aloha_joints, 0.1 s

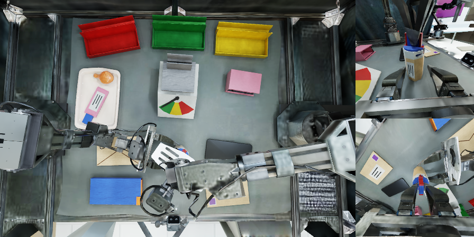R joints 12 21 -9 0 77 -42, -87 -19 125, -1 2 -100, 58 82 1, 12. L joints -6 31 49 8 -73 -2, -86 -2 46, -26 -96 -13, -96 26 1, 64. Camera -10 -1 705, 7 -2 -100, 0 -100 2
[-0.109, 0.534, 0.863, 0.146, -1.274, -0.035, 0.97, 0.206, 0.363, -0.159, -0.004, 1.337, -0.734, 0.18]

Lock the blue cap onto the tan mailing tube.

[-0.110, 0.531, 0.862, 0.147, -1.273, -0.036, 0.96, 0.220, 0.369, -0.164, -0.009, 1.347, -0.893, 0.00]
